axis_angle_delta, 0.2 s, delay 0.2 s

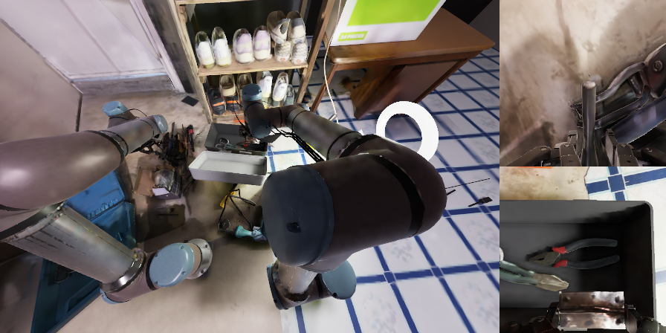R 580 19 140, 7 0 -100, -8 -100 0, 72. L 534 595 79, -1 0 -100, 87 -49 -1, 35. Camera 77 -3 770, 47 5 -88, 5 -100 -3

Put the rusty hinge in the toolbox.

right position: 0.0 0.0 -3.8; rotation: -0.17 0.97 0.14 0.3; gripper: 3.2
left position: 0.3 0.8 -1.7; rotation: 0.30 -0.07 -0.95 0.1; gripper: 3.1
